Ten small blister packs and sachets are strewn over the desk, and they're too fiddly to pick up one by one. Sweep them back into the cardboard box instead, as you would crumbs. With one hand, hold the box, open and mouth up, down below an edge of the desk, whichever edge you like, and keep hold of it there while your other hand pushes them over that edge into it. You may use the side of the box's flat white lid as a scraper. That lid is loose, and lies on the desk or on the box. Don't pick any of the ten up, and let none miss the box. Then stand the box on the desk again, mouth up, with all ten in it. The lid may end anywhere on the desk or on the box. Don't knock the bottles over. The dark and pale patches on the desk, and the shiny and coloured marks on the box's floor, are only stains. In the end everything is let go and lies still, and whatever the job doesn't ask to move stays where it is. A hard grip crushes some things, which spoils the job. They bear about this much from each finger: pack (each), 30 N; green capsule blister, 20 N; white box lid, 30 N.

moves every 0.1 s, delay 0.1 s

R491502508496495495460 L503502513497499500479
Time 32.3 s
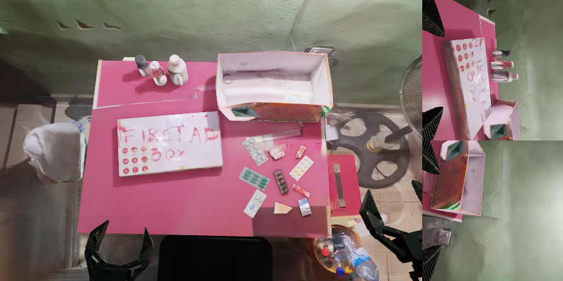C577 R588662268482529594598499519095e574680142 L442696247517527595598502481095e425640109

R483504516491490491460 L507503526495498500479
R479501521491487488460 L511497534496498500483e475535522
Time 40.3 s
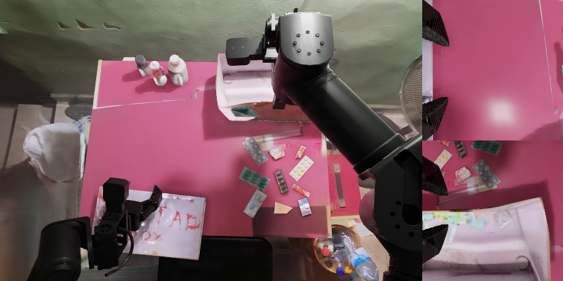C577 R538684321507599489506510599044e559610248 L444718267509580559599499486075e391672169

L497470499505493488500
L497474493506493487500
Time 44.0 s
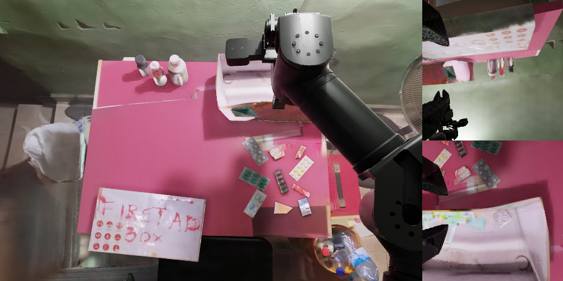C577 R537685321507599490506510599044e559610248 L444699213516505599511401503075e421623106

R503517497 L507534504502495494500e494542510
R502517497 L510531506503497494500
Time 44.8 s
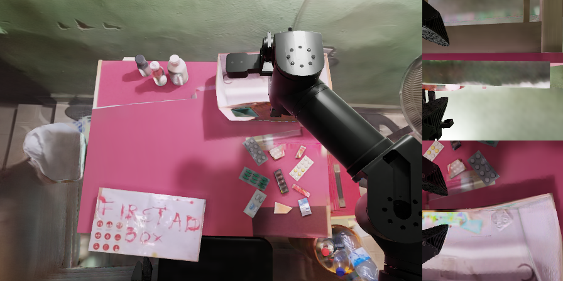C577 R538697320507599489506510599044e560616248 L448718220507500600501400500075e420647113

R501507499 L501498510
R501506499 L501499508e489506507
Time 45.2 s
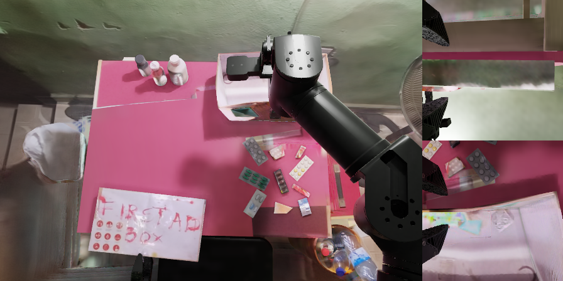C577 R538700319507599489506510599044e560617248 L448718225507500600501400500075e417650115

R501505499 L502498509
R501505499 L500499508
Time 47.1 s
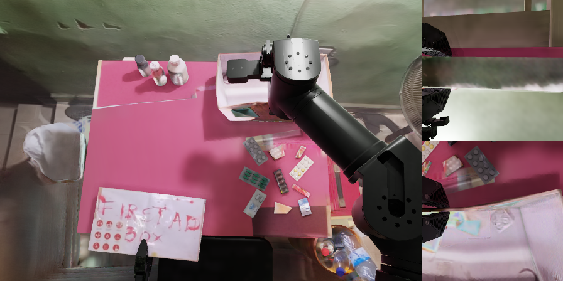C577 R539702319507599489506510599005e560618248 L449717230507500600500400500035e414653118

R500500500500500500495 L500500500500500500495
L500500500500500500495
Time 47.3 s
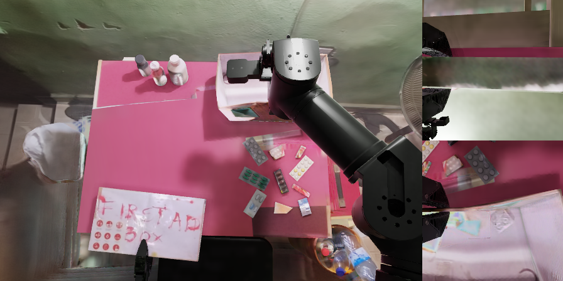C577 R539702319507599489506510599005e561618248 L449717230507500600500400500035e414653118

L500500500500500500505
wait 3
R503491498 L500491501
R505481497 L501483501
R514475495500497500495 L501477504500503501500
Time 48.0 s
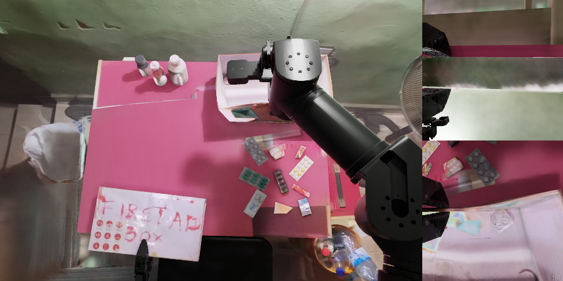C577 R539701318507599488506511599005e562617248 L449715230507500600500400500035e414652118

R521475494501494500495 L502477507499506502500
R528482490501491500495 L504480511498508502500
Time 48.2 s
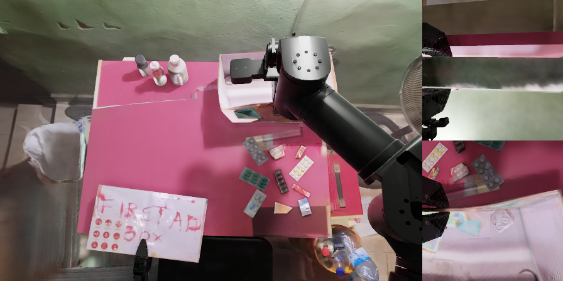C577 R541697316507599489502511599005e567614247 L450711231510501600501400501035e411649117

R532488489501488500495 L508484513498510502500
R534494487501486500495 L509486515498512503500
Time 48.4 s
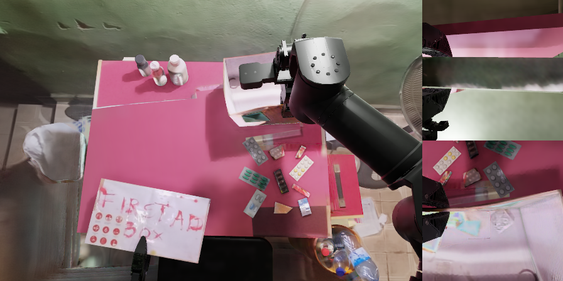C577 R546694314507599489494511599005e575611245 L451708233516503599503400503035e406647118

R535496487501486500495 L510488515498514503500
R535497486500487500495 L511490516498514503500
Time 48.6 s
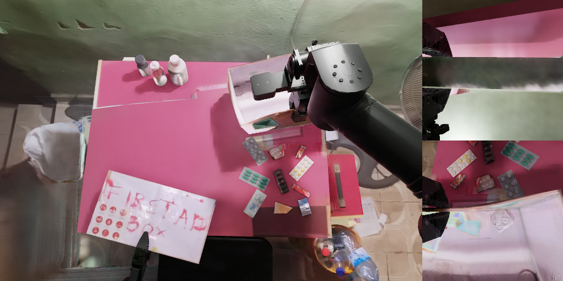C577 R553693310508599490484511598005e584609242 L453705236525505597505400504035e400645122

R535498487500487500495 L511492516498514504500
R535498487501486500495 L511491517498514504500
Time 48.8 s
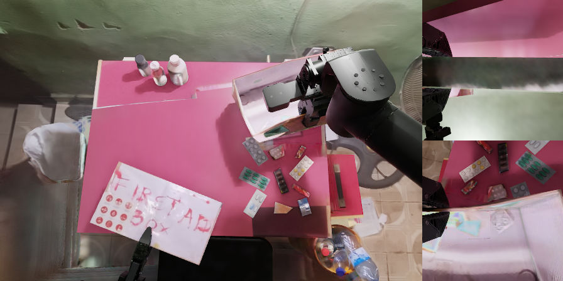C577 R559694307509599491473511596005e591608239 L456704239534508594508400506035e394644126

R535498486501486500495 L511491518498514503500
R534498486501486500495 L511491518498514503500
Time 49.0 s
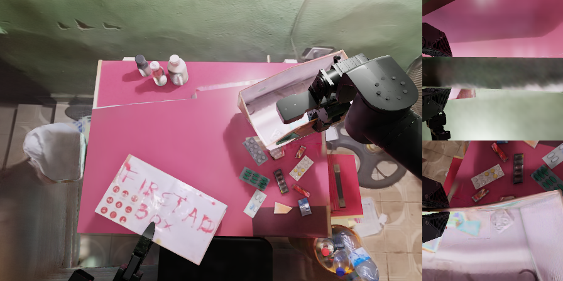C577 R566694304510599492463511592005e597608234 L458703242543511589511401507035e388642131

R534498486501487500495 L511491518499515503500
R534498486500487500495 L512491518499515503500
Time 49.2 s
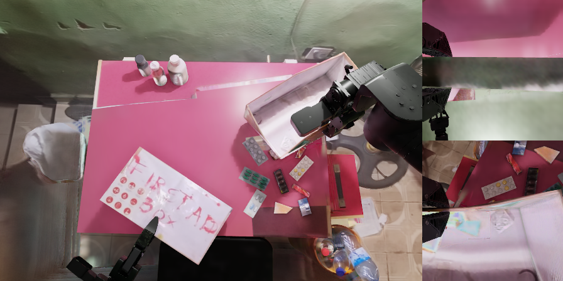C577 R572694301511599494453511588005e603607230 L461702245552514584514401508035e382641138

R534498487500486500495e523505478 L511492518498514504500
R534498487501486500495e522506478 L512491518498514504500
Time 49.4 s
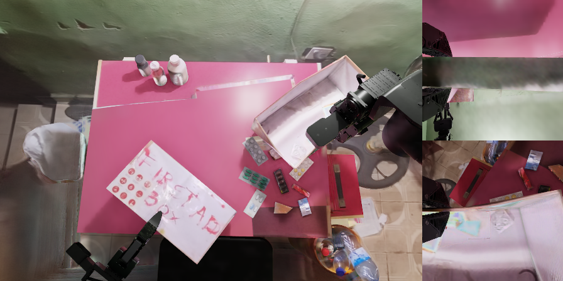C577 R579694298512599495444511582005e607608226 L463701248560517578517402509035e377640145

R533500485500487500495 L512491518499514504500
R533500485500487500495 L511492518499515503500
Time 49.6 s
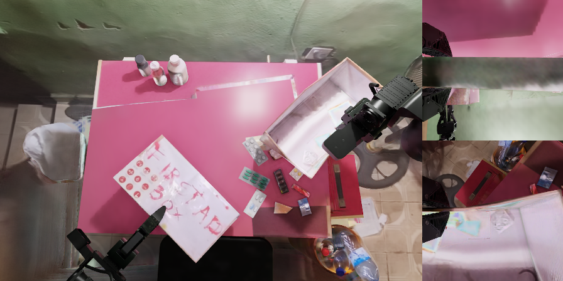C577 R585694294512599496435511575005e611609221 L466700251567520571520402509035e373638153

R533498486501487500495 L510494518498515504500
R534498487501487500495 L509496519499514504500e489492541
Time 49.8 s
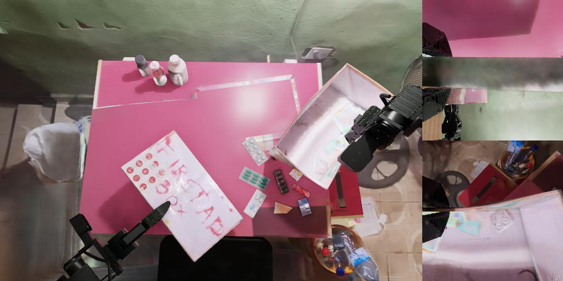C577 R591694291513599498427511567005e614609217 L469699254574523563523403509035e370636162

R534498487500487500495 L510496518499514504500e491490545
R534498487500487500495 L508498518498514504500
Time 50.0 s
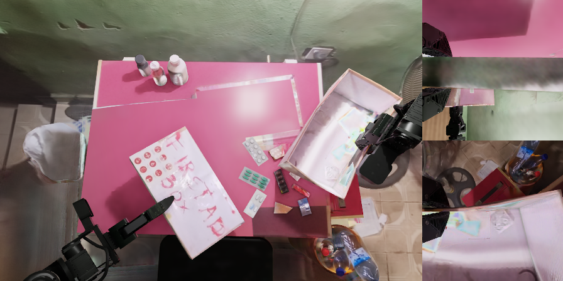C577 R598694287513599499420511559005e617609213 L471698257580526555526404508035e368634171

R534498487501487501495 L509497518499514504500
R534498487501487500495 L508499518499514504500
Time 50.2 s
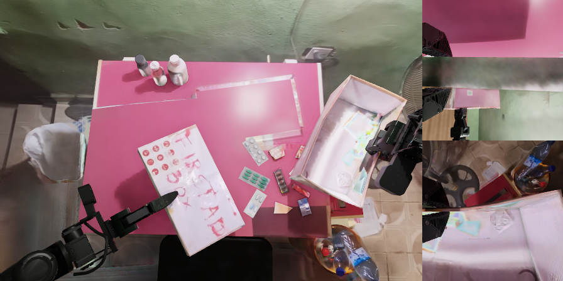C577 R604694284513599500414511550005e619609210 L473698259584529546529405507035e367632180

R534498487501487500495 L509497520498514503500
R532498488501487500495e506506490 L509492527500512502500
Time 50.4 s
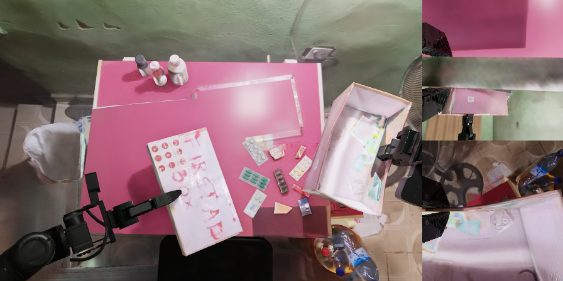C577 R611695281513599502409511540005e620609208 L475700260588534535533406507035e368637184

R532497488500487500495e505506491 L509494526500512502500
R528500487500488501495 L509495523500512502500
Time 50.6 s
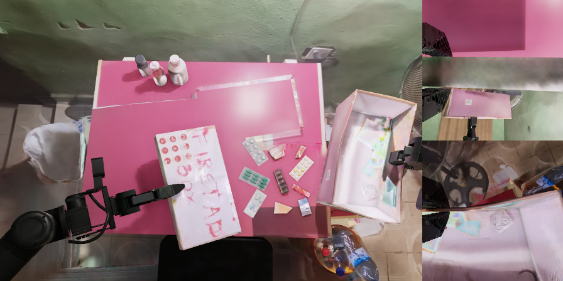C577 R617694278513599503405511530005e621610206 L477700264590536526536407505035e372646188

R524500490500490501495 L508495520500510501500
R520499492500493500495 L506495516500507501500
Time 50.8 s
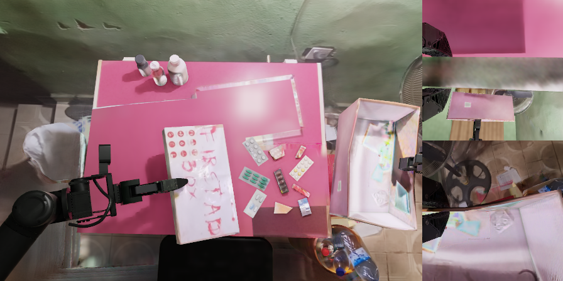C577 R623694275512599504403511521005e622611204 L479700267591538517538408502035e376652194

R511498497501496500495 L504497510500504500500
R508499497501497501495 L503497508499504500500
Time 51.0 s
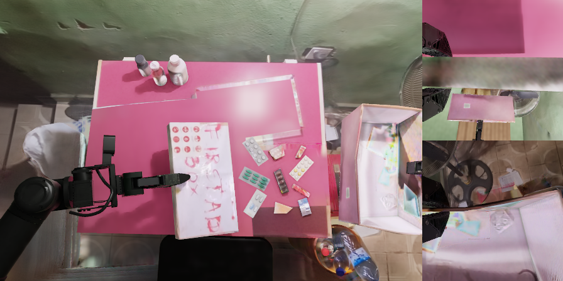C577 R626694273512599505402511517005e622611204 L480700269591539513539408501035e379654199

R508499497500496500495 L503499506499504501500
R509499496500496500495 L504498507500503500500
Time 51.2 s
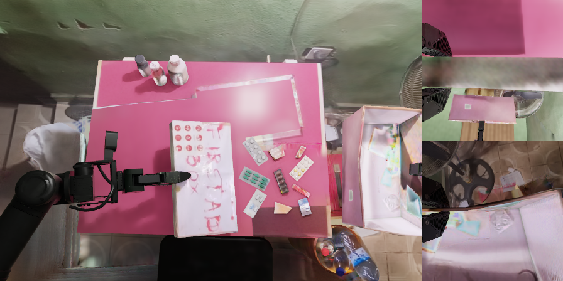C577 R628694272512599505402511514005e623611203 L480700270591540510540408500035e381655202

R507499498501496500495 L503498505499503500500
R506499498 L502500505499503501500
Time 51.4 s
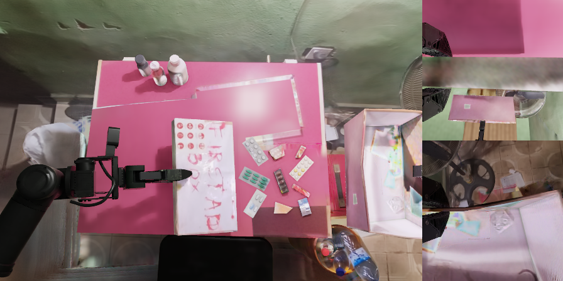C577 R630694272512599506401511511005e623611202 L481700271591540507540408500035e382656204

R504499498500497501495 L503498505500502500500
R505499498500497501495e500493498 L503498504500502500500
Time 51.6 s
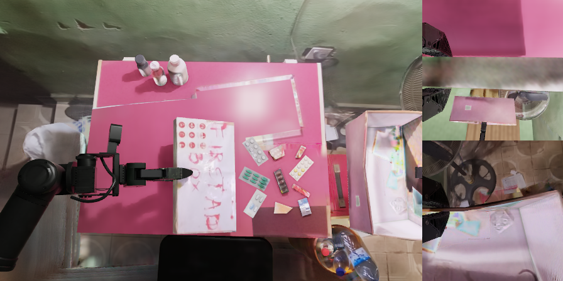C577 R631694271511599506401511509005e623611202 L481700272591541505541409499035e383656207

R505499499500498500495e501493497 L502500503499503500500
R506497500501498499495 L501500504
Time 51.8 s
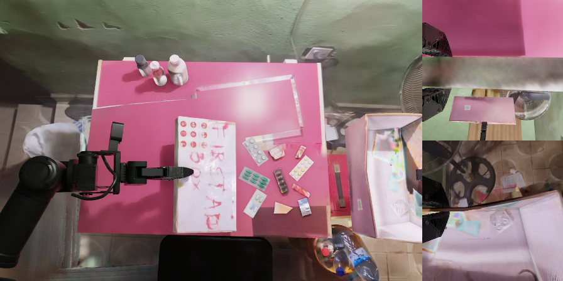C577 R632695270510599505401510507005e623610201 L482700272591541503541409499035e385657208

R502497501 L501499503
R500498501
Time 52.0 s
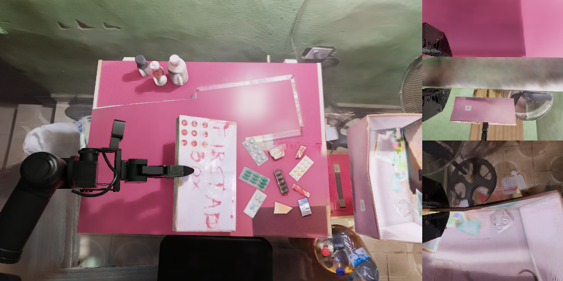C577 R633695270511599506401511506005e623609201 L482700273591541502541409499035e385657210

R499498502
R499498502
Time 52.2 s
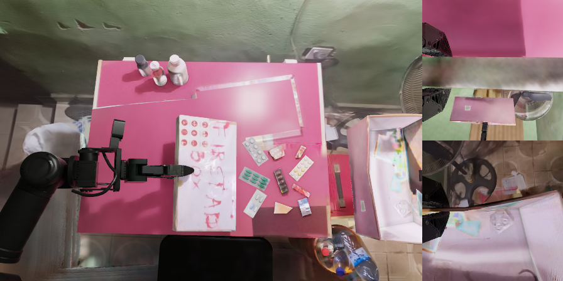C577 R633695269511599506401511506005e624609200 L482700273591541502541409499035e386657210

R499498502
R499498502
R500498502
hold
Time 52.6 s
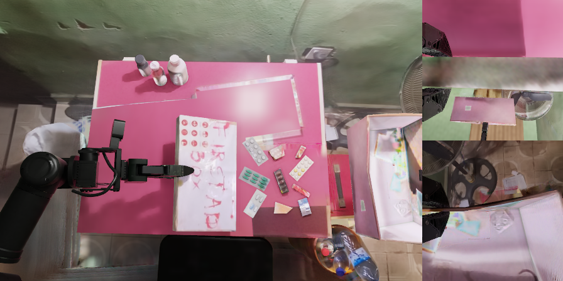C577 R633694270511599506401511506005e624609201 L482700273591541502541409499035e386657210

hold
hold
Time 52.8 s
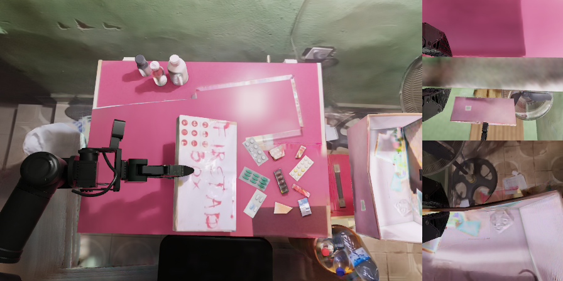C577 R633694270511599506401511506005e624609201 L482700273591541502541409499035e386657210

hold
R500514500 L501503500
R500528499 L501506500
R499537496 L501507500
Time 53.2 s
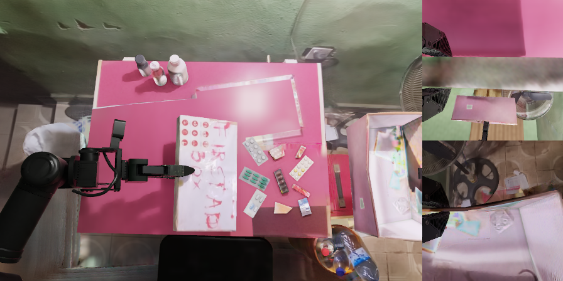C577 R633697271511599508401510506005e624610201 L483700273591541502541409499035e386657210

R500539494 L501508499
R500538495 L501508499
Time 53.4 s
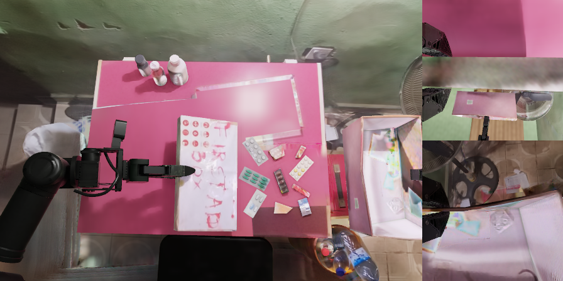C577 R633704271511599508401510506005e624612201 L483701273591541502541409499035e386658210

R500538495 L501508499
R499538496 L500507500
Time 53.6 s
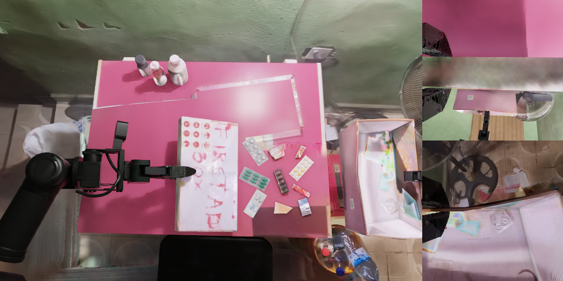C577 R633711271511599508401510506005e623614201 L483703273591541502541409499035e387658210

R500538495 L500506500
R500537495 L499505500
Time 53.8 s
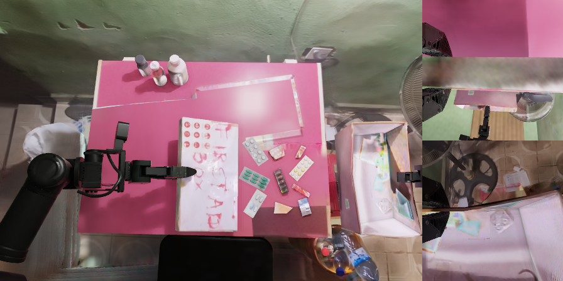C577 R633718271511599508401510506005e623616202 L483704273591541502541409499035e387659210

R500537495 L499504500
R500538495 L499504500
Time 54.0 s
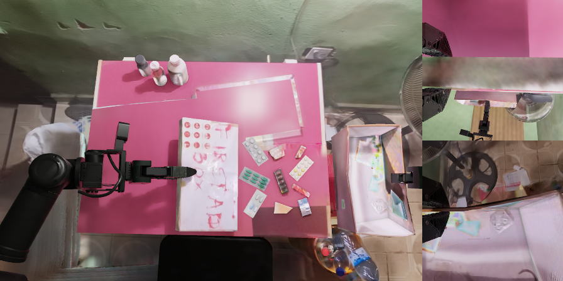C577 R633725271511599508401510506005e622618203 L483705273591541502541409499035e387659210

R501538495 L499504499
R500537495 L499505499
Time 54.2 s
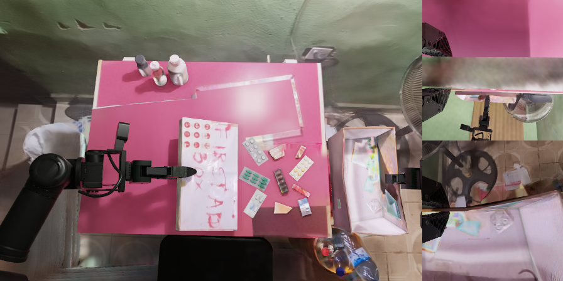C577 R633732271511599508401510506005e621620205 L483705273591541503541409499035e387659210

R498535495 L499505499
R492528495 L500503500
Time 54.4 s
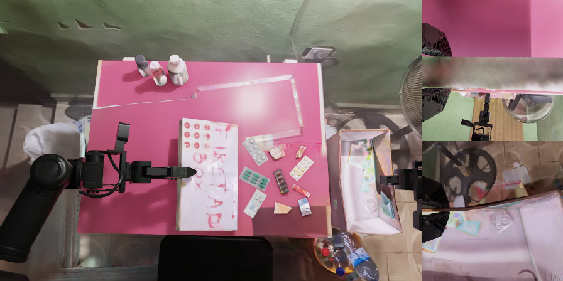C577 R633739271511599508401510506005e620623207 L483706273591540502540409499035e388659210

R487521495 L499502500
R481511496 L499502500
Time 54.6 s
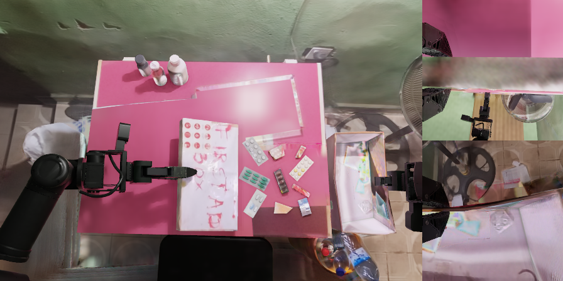C577 R631744270511599507401511506005e619625208 L484706273592540502540408499035e388660210

R480505496 L498502499
R482502498 L498502499
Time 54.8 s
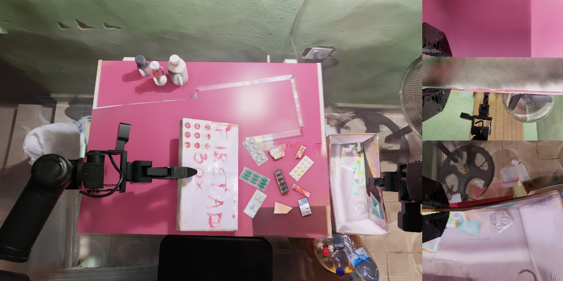C577 R627746270511599507401511506005e619626209 L484706273592540502540408499035e388660210

R487501499 L498502500
R489501498
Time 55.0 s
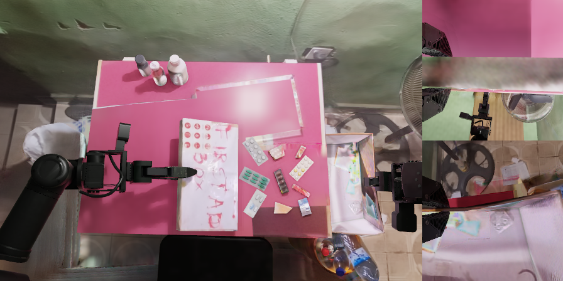C577 R624746270511599507401511506005e619626209 L484706273592540502540408499035e388660210

R491501499
R493501499
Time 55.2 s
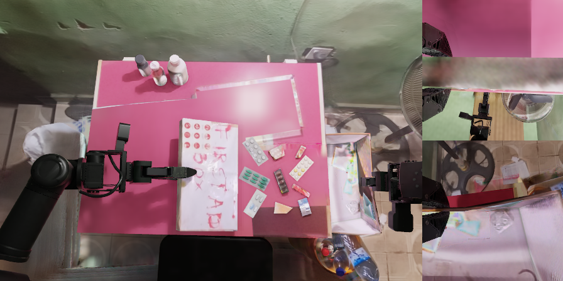C577 R621746270511599507401511506005e619626209 L483706273592540502540408499035e388660210

R494501499
R493501499
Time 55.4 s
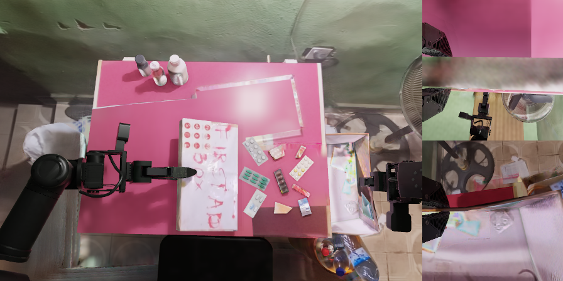C577 R620746270511599507401511506005e619626209 L483706273592540502540408499035e388660210

R493501499
R494501499
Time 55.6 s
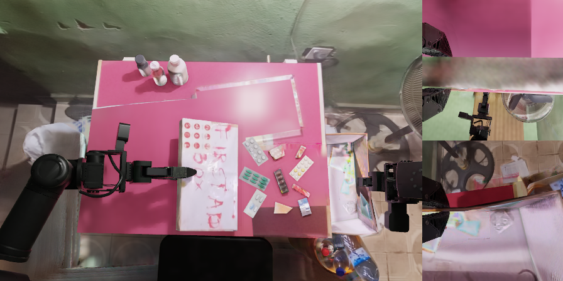C577 R619746270511599507401511506005e619626209 L483706273592540502540408499035e388660210

R496501499e501505497
R498501499e501505497
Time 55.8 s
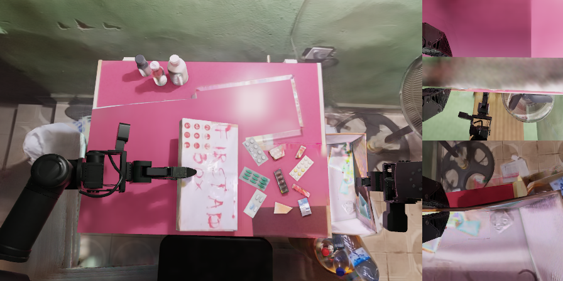C577 R618745270511599507401511506005e619626209 L483706273592540502540408499035e388660210

R500502497
R502502496
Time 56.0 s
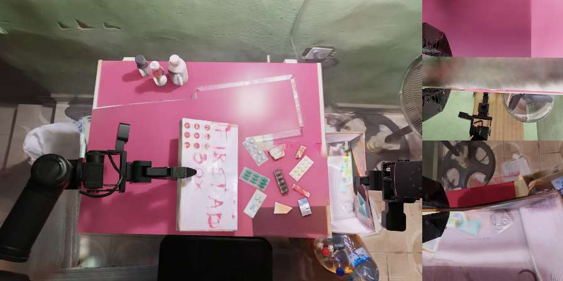C577 R617745270510599507401510506005e619627208 L483706273592540502540408499035e388660210

R502501497
hold
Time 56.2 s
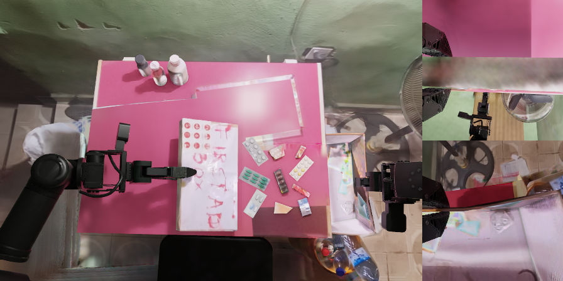C577 R618746270511599506401510506005e619627208 L483706273592540502540408499035e388660210

hold
hold
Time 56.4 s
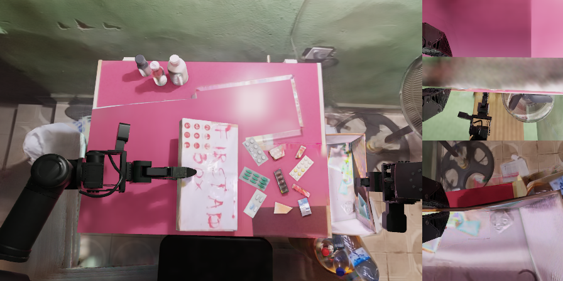C577 R618746270511599507401510506005e619627208 L483706273592540502540408499035e388660210

hold
L510500500
L519500500
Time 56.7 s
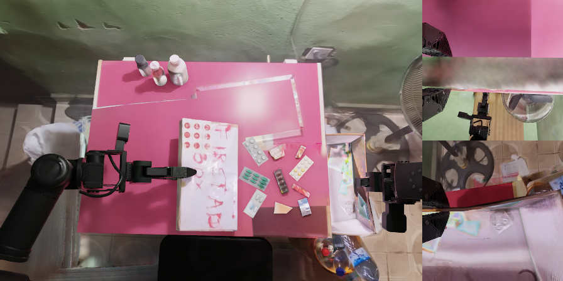C577 R618746269511599507401510506005e619627208 L484706273591540503540409499035e388660210

L527499498
L530499496
